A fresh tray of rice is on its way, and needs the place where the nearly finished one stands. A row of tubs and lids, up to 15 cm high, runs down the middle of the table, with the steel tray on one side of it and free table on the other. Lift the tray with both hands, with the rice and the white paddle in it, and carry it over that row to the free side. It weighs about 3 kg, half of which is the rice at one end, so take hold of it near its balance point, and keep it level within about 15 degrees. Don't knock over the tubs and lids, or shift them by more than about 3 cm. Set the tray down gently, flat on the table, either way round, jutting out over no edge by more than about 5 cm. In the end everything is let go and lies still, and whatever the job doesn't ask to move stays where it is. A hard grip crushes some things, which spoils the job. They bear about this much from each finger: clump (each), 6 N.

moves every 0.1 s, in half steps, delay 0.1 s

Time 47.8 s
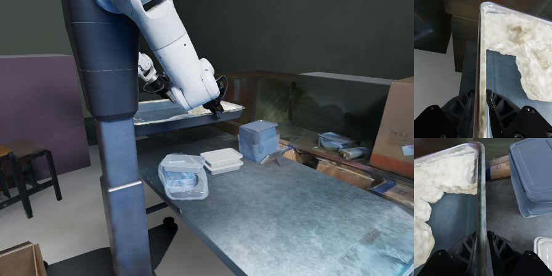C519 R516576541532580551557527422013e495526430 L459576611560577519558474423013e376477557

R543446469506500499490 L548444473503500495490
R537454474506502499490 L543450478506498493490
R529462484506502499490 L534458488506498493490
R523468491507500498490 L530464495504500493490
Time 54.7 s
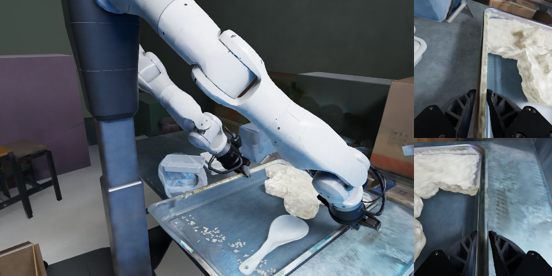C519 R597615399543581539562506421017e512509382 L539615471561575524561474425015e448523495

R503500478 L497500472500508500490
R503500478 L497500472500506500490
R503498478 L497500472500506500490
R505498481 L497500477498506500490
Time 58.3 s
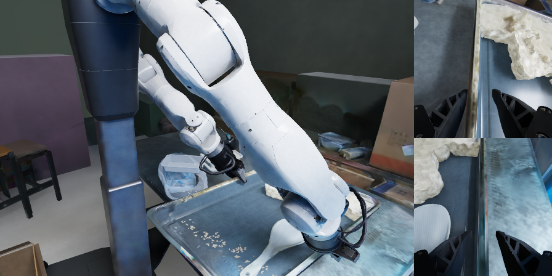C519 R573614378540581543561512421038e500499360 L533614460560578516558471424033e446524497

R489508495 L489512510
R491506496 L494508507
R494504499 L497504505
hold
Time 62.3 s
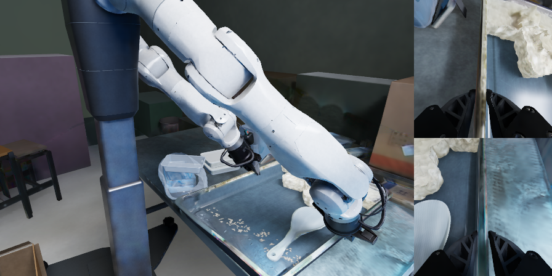C519 R589615391538582543560514421015e509508377 L549615476558580517559473424013e455517492

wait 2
R500500498500500498531 L500498498500500498521
R500500498500500498531 L500498498500500498521
R496500499500500500524 L499502498500502502516
R496500501500498502505 L494508507
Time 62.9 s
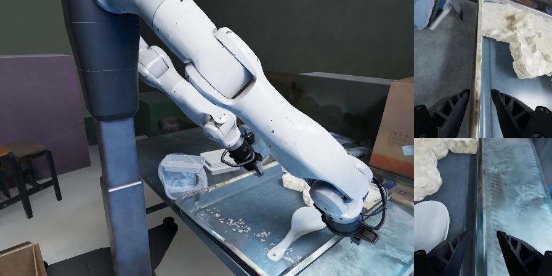C519 R590615391539582542560512421045e509508377 L550614474559579516558472423033e454517492

L494504507
L495504503
R497502503
R497500503 L498500500
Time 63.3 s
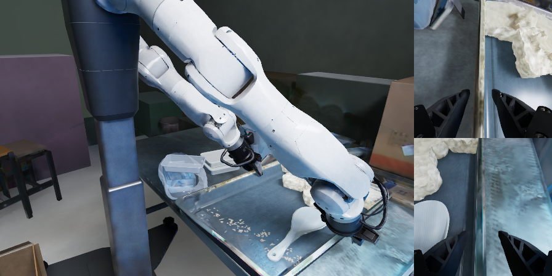C519 R590615391539582543560513421045e509508376 L550615475559579516558472424033e454518493

R498498501 L496498501
R498482493 L491484502
R499466487 L491468502
R496448484 L490448500
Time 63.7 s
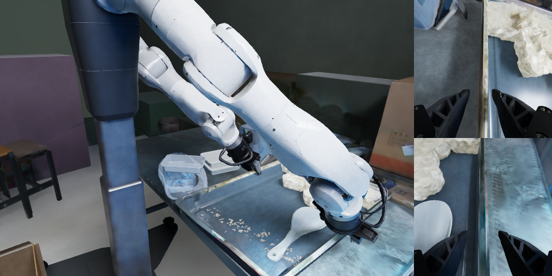C519 R589612390538582543560513421045e508504372 L547612477558580517559474424033e453518498

R493440488 L484436496
R492436484 L482432498
R491436485 L484428496
R491436485 L484430498
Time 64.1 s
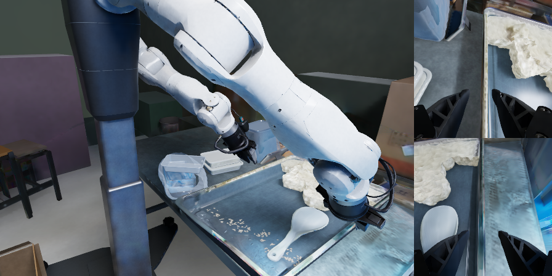C519 R588599387539582543560513421045e506493361 L543600477558580517559474424033e450519510

R491436485 L484430498
R494462492 L492458498
R497488497 L501482496
hold
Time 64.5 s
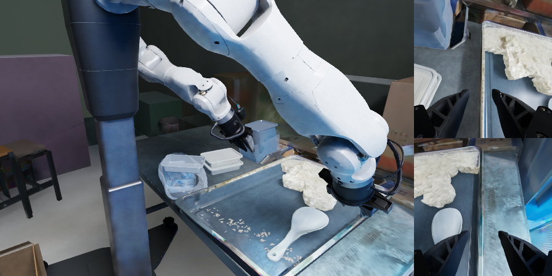C519 R587591385538582543561513421045e506483357 L541592477558580516558473423033e448518516

hold
R504496499
R504496499
R504498501
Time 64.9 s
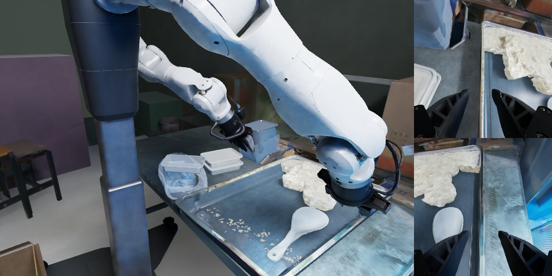C519 R587591385538582543561513421045e506483356 L541592477558580516558473423033e448518516

R502498499
hold
hold
hold
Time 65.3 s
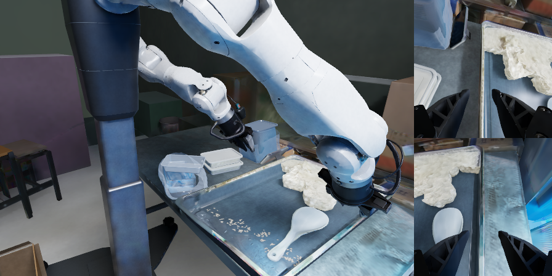C519 R587591385538582543561513421045e506483356 L541591477558580516558473424033e448518517

hold
hold
hold
hold
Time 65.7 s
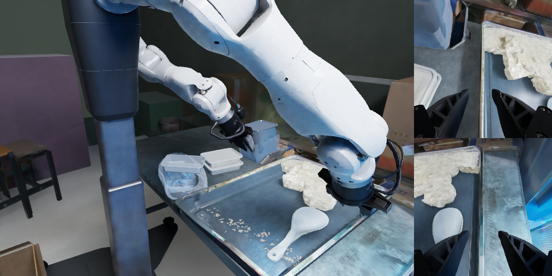C519 R587591385538582543561513421045e506483356 L541591477558580516558473424033e448518517

done
